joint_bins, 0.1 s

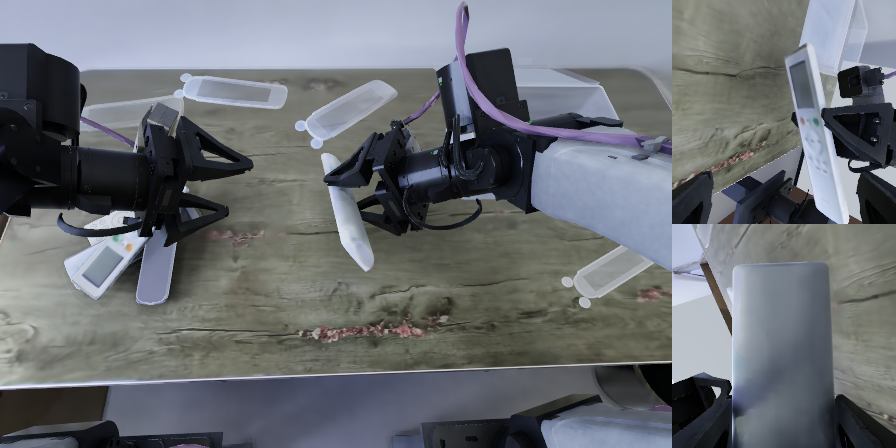R joints 14 84 49 -22 -45 53, 294 -35 148, 20 77 -60, -34 -52 -78, 51. L joints 2 78 50 -40 56 -32, 280 100 185, 25 -82 -52, 23 -47 85, 75. Camera 34 0 557, 47 -5 -88, -4 -100 3

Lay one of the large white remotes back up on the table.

129 127 127 126 138 120 104 130 134 136 117 119 146 214
